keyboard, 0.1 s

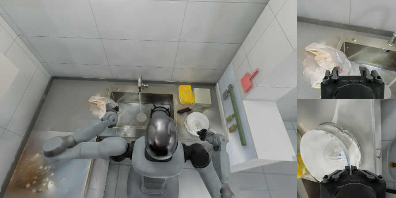R 407 1312 437, -19 86 46, -21 43 -88, 3. L -298 1206 627, -15 71 69, 98 0 21, 54. Camera 1590, 0 86 50, 100 0 0

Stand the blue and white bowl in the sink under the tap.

R> r11 x3
